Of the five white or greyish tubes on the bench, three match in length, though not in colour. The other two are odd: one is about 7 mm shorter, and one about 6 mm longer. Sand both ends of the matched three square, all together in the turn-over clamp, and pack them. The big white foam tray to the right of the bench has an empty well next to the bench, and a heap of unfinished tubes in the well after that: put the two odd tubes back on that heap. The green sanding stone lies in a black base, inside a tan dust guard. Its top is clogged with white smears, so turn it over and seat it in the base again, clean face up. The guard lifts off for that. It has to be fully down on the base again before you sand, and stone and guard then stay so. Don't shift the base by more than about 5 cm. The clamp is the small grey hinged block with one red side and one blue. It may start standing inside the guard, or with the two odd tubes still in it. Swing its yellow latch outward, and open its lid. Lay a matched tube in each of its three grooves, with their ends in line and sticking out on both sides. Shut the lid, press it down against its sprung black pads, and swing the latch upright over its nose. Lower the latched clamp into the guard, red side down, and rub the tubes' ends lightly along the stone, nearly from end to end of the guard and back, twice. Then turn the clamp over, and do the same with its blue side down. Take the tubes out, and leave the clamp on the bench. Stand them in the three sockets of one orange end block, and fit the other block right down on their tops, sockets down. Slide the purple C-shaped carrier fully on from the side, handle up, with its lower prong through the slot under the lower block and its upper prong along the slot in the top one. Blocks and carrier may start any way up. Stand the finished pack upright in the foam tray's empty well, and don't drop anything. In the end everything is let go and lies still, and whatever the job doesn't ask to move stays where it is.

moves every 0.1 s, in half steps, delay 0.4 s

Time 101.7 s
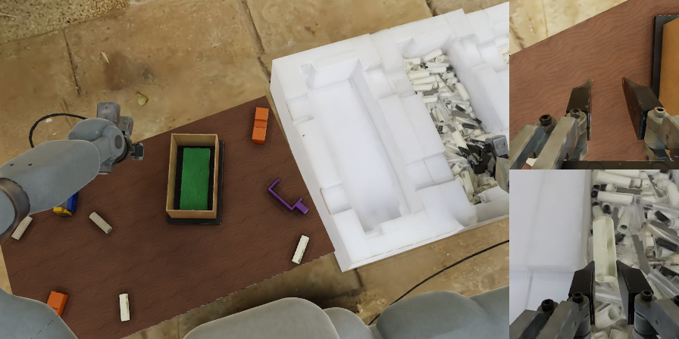C573 R642812361475571566594500535019e642683265 L427793350500597526600500498027e406654272

R520530504498504499490
R520524504
R515518505e497524497
R512516502e499522496
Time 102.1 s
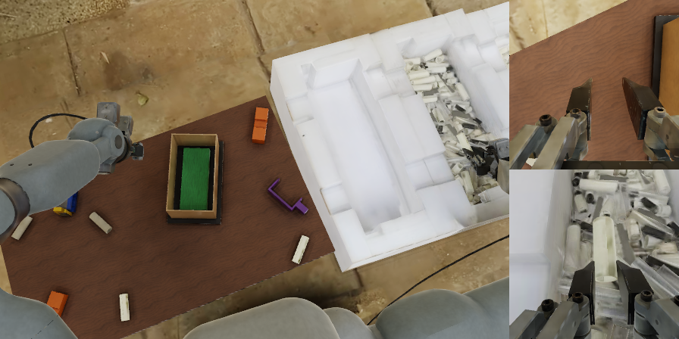C573 R647819362477571566595500532019e640690269 L427793350500597526600500498027e406654272

R511510505
R509510505500504500490
R507510504
R506510502
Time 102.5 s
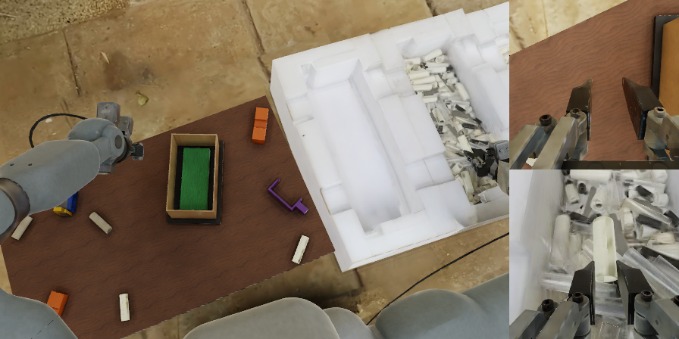C573 R650823363478572566595500531019e639695270 L427793350500597526600500498027e406654272

R508508502
R506504502
hold
hold
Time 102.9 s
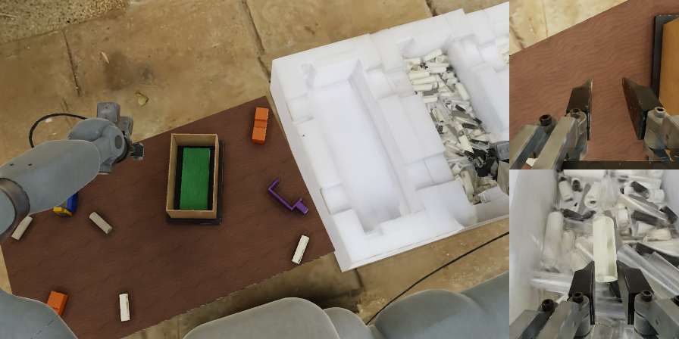C573 R652825363479572566595500530019e638697270 L427793350500597526600500498027e406654272

hold
R498506501
R498510501
R500512500
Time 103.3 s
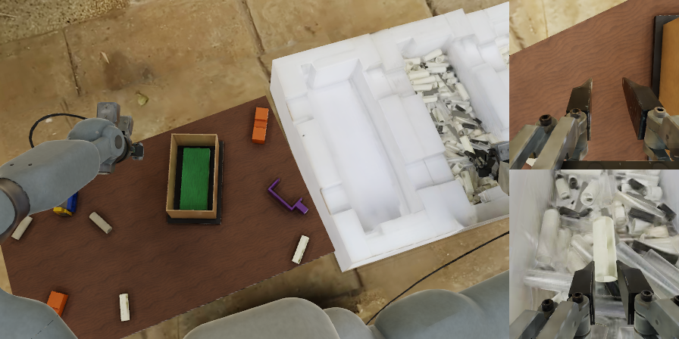C573 R653826364480572567596500530019e638699271 L427793350500597526600500498027e406654272

R502506501
R502506501
R501510502
R500514500
R500500500
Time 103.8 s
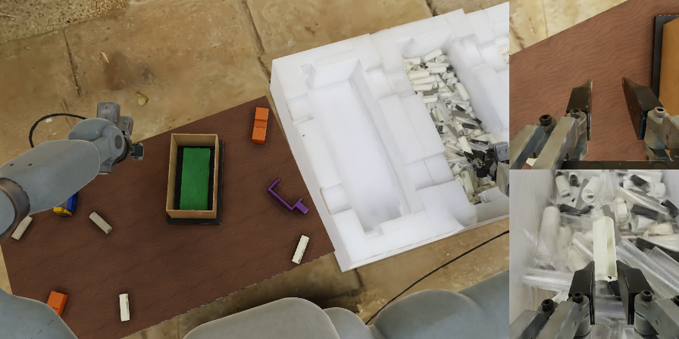C573 R652828364479572566596500529019e637700271 L427793350500597526600500498027e406654272

R500500500
hold
hold
R500502500500500500518
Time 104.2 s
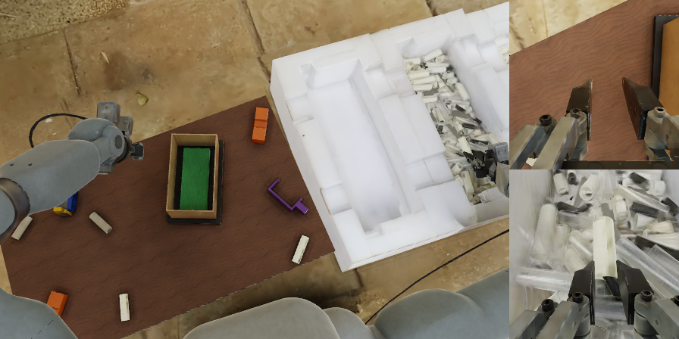C573 R652829364479572567596500529019e637702272 L427793350500597526600500498027e406654272

R500502500500500500518
R500500500500500500515
R500500500500500500505
hold
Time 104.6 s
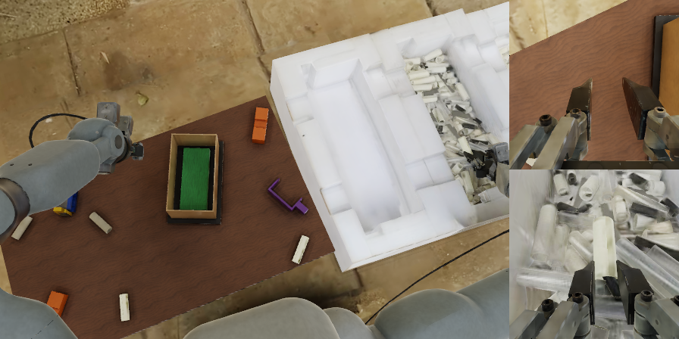C573 R652829364480572567596500529019e637702272 L427793350500597526600500498027e406654272

hold
hold
hold
hold
